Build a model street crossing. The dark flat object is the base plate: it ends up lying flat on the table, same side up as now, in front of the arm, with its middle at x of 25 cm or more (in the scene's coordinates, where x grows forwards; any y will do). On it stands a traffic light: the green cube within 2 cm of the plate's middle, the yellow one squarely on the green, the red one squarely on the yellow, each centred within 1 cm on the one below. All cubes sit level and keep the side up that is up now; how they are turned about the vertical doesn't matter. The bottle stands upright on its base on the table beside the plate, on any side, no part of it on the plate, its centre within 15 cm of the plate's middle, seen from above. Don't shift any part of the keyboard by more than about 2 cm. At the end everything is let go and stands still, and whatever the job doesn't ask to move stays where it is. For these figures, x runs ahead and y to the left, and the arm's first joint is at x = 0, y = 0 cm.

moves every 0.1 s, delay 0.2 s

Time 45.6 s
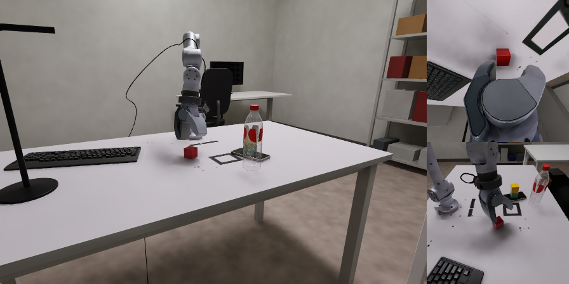C516 R473565479489598481585499448072

R500503504
R500503504
R500501502
hold
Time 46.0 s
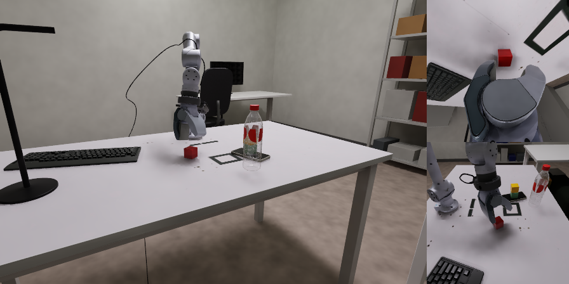C516 R473566480489598482585499448072

hold
R500509499501499500500
R501528498501497500500
R502542500501495500500
R501536504501496500500
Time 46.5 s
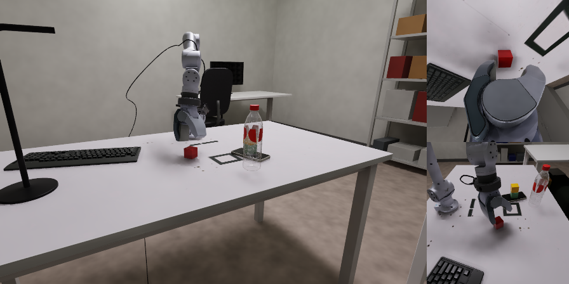C516 R473570479490598481586499449072

R501517504
R501505502
R500501499
hold
